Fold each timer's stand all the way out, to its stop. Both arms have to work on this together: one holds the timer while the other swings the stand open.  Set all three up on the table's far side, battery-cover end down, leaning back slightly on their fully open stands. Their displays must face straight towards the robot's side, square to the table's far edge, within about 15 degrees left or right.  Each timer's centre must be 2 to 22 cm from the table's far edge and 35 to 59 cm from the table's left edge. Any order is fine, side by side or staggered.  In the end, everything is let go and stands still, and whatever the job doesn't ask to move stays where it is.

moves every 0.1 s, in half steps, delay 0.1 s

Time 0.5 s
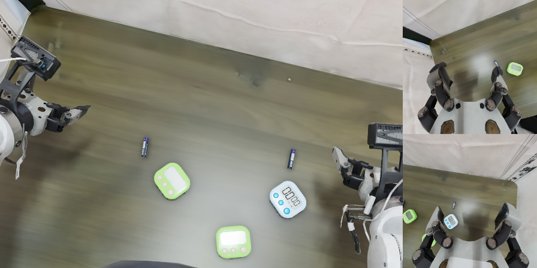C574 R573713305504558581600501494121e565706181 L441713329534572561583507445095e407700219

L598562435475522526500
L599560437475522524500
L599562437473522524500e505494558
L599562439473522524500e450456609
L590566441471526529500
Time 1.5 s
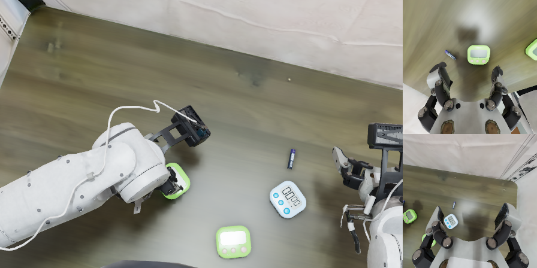C574 R573713305504558581600501494121e565706181 L482745301512598518559508419095e403685256

L509520494
L505510493e498492511
L502502498e496490511
L497500505
hold
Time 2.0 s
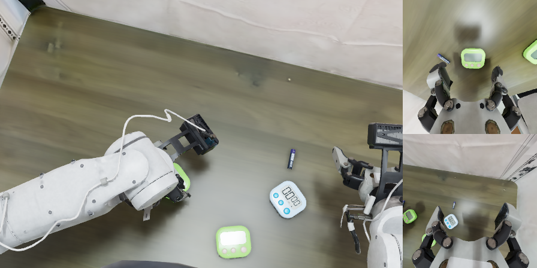C574 R573713305504558581600501494121e565706181 L485748299512598517558507419095e406685257

hold
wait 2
L504516499491500506500
L506534499482500510500
L512548499477500515500
L513556501473498518500e565484545
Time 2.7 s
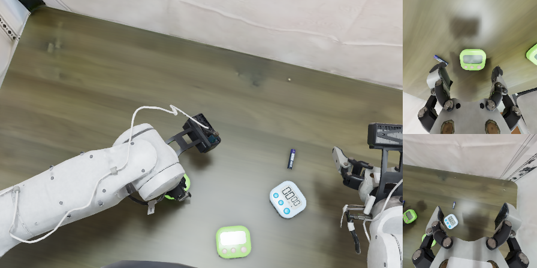C574 R573713305504558581600501494121e565706181 L485753299506599509558504419095e409685259

L510548500484500510500e543478540
L500534510
L498522500
L502516498
L505508495e503488514
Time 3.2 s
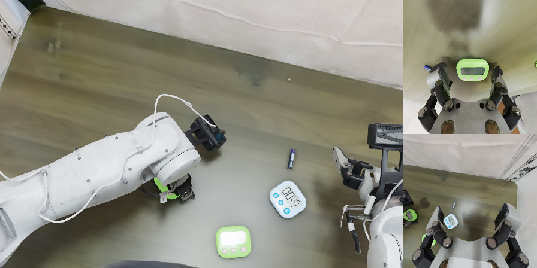C574 R573713305504558581600501494121e565706181 L486762300501600500558500419095e417683265

L503504495e501488514
L497500503500500502460
L498500502500500502460
L500500500500500502460
L500500498500500500460
